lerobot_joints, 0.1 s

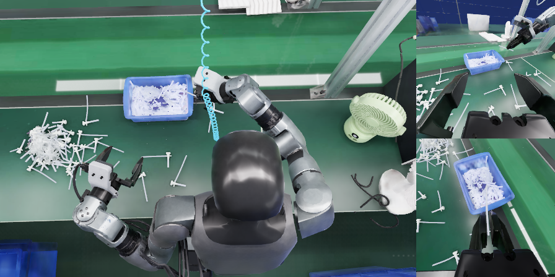R joints -80 -6 29 22 6 62 50, 345 95 117, 21 67 -71, 94 -34 -3, 4. L joints 11 18 78 -41 -23 51 -83, 156 280 168, 90 -36 -25, -36 -93 6, 82. Camera -55 74 965, 31 0 -95, 0 -100 0
{"right_j1.pos": -79.7, "right_j2.pos": -6.2, "right_j3.pos": 28.9, "right_j4.pos": 21.7, "right_j5.pos": 6.2, "right_j6.pos": 62.2, "right_j7.pos": 49.7, "right_grip.pos": 5, "left_j1.pos": 10.8, "left_j2.pos": 17.8, "left_j3.pos": 78.4, "left_j4.pos": -40.8, "left_j5.pos": -23.1, "left_j6.pos": 50.7, "left_j7.pos": -83.4, "left_grip.pos": 100}

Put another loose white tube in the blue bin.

{"right_j1.pos": -82.7, "right_j2.pos": 11.2, "right_j3.pos": 21.9, "right_j4.pos": 42.5, "right_j5.pos": 3.7, "right_j6.pos": 51.9, "right_j7.pos": 32.0, "right_grip.pos": 0, "left_j1.pos": 10.8, "left_j2.pos": 17.8, "left_j3.pos": 78.4, "left_j4.pos": -40.8, "left_j5.pos": -23.1, "left_j6.pos": 50.7, "left_j7.pos": -83.4, "left_grip.pos": 100}
